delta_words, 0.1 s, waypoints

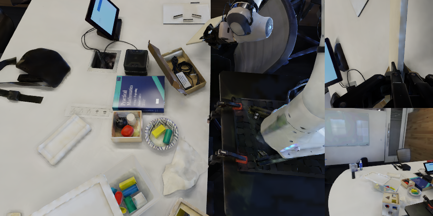R 206 782 798, -58 65 50, 51 76 -40, 6. Camera 914, 0 89 46, 100 0 0

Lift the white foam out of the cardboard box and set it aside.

R left 3 down 58 away 21 cw 5 close 6
